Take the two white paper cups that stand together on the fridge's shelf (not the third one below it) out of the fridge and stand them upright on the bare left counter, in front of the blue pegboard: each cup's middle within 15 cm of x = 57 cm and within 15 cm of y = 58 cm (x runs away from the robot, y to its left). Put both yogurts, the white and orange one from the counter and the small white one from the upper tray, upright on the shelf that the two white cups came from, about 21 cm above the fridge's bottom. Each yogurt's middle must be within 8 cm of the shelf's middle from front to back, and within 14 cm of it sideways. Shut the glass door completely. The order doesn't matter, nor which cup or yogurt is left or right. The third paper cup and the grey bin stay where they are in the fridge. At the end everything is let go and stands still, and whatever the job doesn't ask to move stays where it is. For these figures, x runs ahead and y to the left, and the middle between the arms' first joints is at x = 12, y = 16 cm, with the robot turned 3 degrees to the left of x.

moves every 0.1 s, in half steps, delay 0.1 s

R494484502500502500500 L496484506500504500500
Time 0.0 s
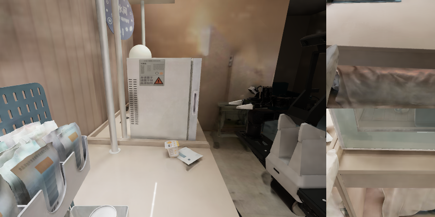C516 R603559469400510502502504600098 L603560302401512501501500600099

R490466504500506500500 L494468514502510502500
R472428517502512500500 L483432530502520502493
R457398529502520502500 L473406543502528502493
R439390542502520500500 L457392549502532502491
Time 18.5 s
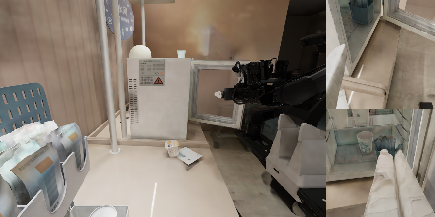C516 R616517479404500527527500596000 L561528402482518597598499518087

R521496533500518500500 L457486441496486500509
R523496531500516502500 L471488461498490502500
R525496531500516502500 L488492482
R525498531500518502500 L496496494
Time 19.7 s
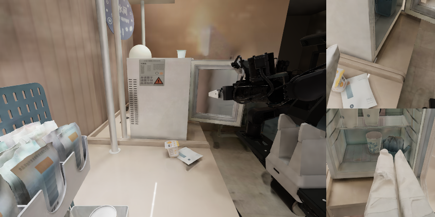C516 R613516474401498514514500599004 L553526391473521594596500527098

R378472493500492500528
R368478501500496500518
R362494507500498498526
R360502508500498498518
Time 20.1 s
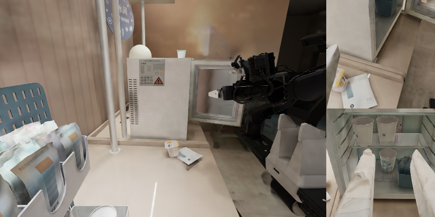C516 R592510473401496509509500600035 L553526391473521594596500527098

R360524506500498498526
R362536501500498500518
R370556501500498498526
R376568499500498498518
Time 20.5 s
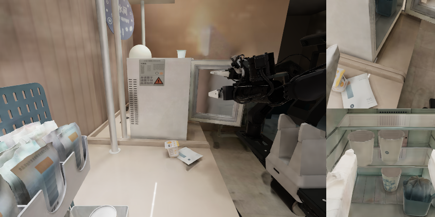C516 R566512475401494509509500600069 L553526391473521594596500527098

R398572501500498500521
R418574498500496498513
R448556499500498498510
R468536499500500500505
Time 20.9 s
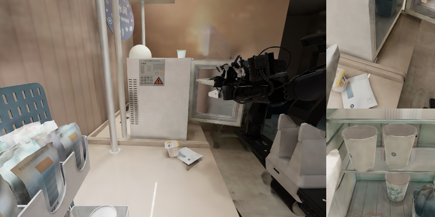C516 R547524474400493507507500600094 L553526391473521594596500527098

R486516498
R496508498
hold
hold
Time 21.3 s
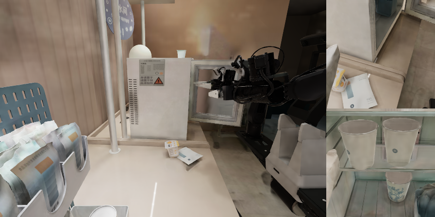C516 R545527475401493507507501600097 L553526391473521594596500527098

hold
R490510504500500496500
R480520509500500492500
R454540519500504482500
R437558532497506474500
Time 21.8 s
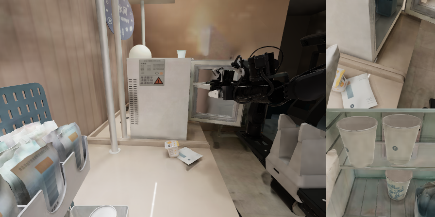C516 R541531476400498508508500600097 L553526391473521594596500527098

R421568538497506472500
R417568538497508472500
R423552528500506482485
R430534520500502492485
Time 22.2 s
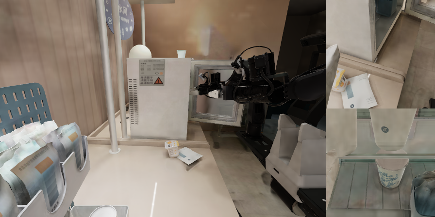C516 R528542481402515511511500599094 L553526391473521594596500527098

R450520513500502498487
R468512509500502498494
R484502504
R492498502
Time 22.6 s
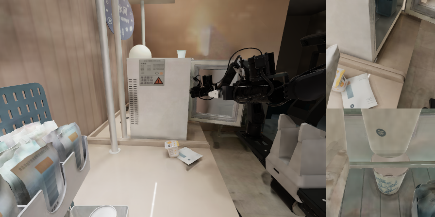C516 R520546483402517512512500599078 L553526391473521594596500527098

hold
hold
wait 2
R484502504
R470506509
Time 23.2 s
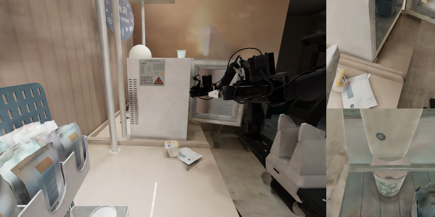C516 R519546484402517512513500599078 L553526391473521594596500527098

R448510511
R434510514
R444506509
R462502507
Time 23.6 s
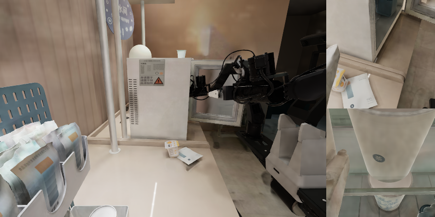C516 R509548485402518513513500599078 L553526391473521594596500527098

R482500502500500500493
R494496502500500502493
R500500500500500500486
R500502500500500500486
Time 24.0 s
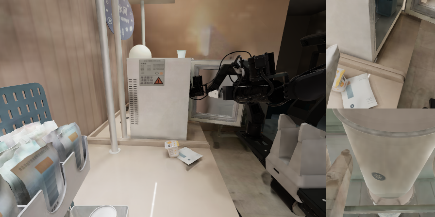C516 R506548486402517513513500599069 L553526391473521594596500527098

R500502500500500500486
R500502500500500500486
R500502500500500500486
R500502500500500500493
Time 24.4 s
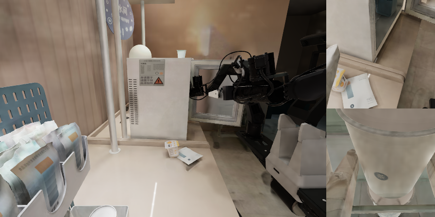C516 R506548486402517513513500599061 L553526391473521594596500527098

R500502500500500500493
R502492500500500500493
R504484500
R504484500
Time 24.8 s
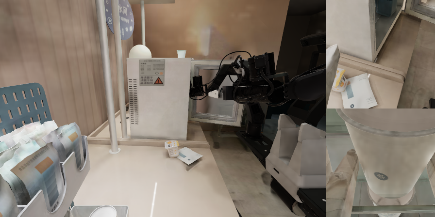C516 R506548486402518513513500599061 L553526391473521594596500527098

R502486500
R502488500
R502490500
R500490500
R500490500
R500492500
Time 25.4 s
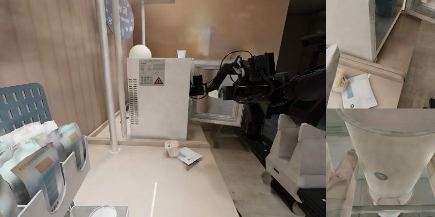C516 R506547486402518513513500599061 L553526391473521594596500527098

R500496500
hold
hold
R520498497
R538498495
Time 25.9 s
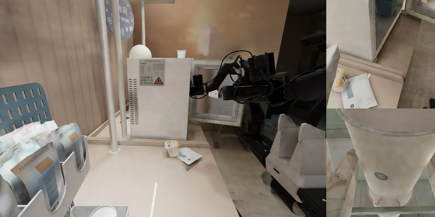C516 R507546486402517513513500599061 L553526391473521594596500527098

R580500490
R612502485
R634502481
R640502478
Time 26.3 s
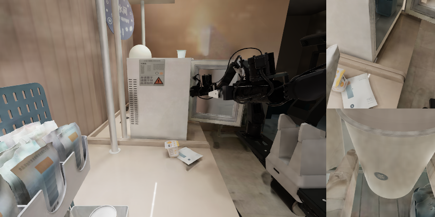C516 R523545484402517513513500599061 L553526391473521594596500527098

R629504451500490498490
R614504427500480498490
R577504390500468500490
R549504369500462500490
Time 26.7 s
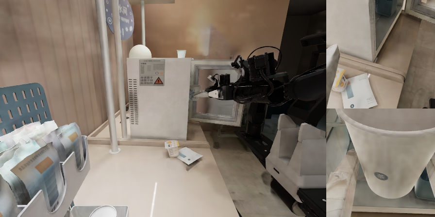C516 R545544473401516505505501600061 L553526391473521594596500527098

R530510357502458496490
R526504357502456498490
R520504355500454500490
R512506356500454500490
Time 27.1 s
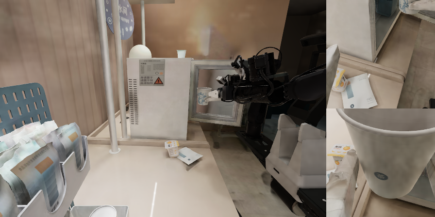C516 R552545447404517477477500597061 L553526391473521594596500527098

R494508356500452498490
R482506356500452500490
R475506379502460500490
R473506397502464500490
